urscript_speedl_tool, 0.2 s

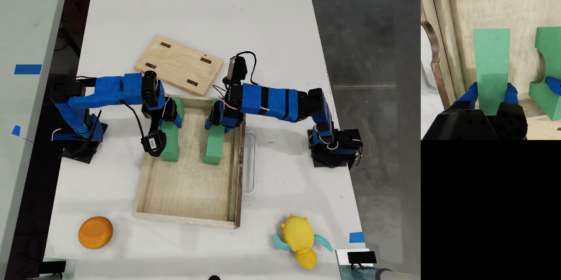R 12 559 267, -14 99 2, -98 -14 14, 34. L -106 560 279, 5 100 0, -100 5 9, 33. Camera 635, -1 92 39, 100 1 0

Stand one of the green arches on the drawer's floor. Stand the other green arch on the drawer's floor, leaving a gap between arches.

speedl(in_tool([0.004, -0.018, 0.005, 0.18, 0.00, -0.06]), a=5) # right
rq_move(138) # right
speedl(in_tool([0.000, 0.014, 0.002, -0.07, 0.01, 0.04]), a=5) # left
rq_move(138) # left
